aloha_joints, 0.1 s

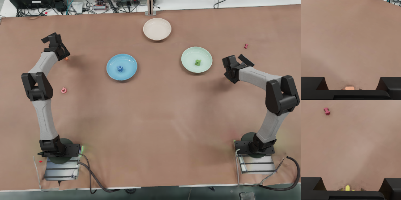R joints 17 116 73 -25 41 59, 426 -482 20, 46 -54 -70, -77 -64 -1, 36. L joints 3 146 123 -25 -21 -23, 614 599 27, 61 39 -69, 56 -83 2, 31. Camera -106 6 1023, 36 2 -93, -1 -100 -3
[0.047, 2.542, 2.139, -0.431, -0.372, -0.410, 0.42, 0.300, 2.032, 1.276, -0.436, 0.712, 1.033, 0.49]

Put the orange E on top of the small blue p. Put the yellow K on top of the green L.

[0.046, 2.554, 2.132, -0.443, -0.374, -0.407, 0.44, 0.301, 2.047, 1.280, -0.427, 0.698, 1.010, 0.48]
